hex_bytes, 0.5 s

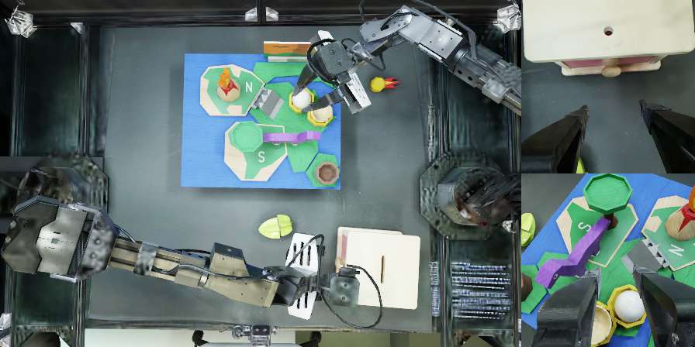R 64 674 175, -70 59 -40, -49 2 87, 28. L 109 754 -150, 54 84 -2, -8 2 -100, 45. Camera 861, -2 100 5, 100 2 0

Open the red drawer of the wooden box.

80080080080080080088582281C8B77D88297EA389
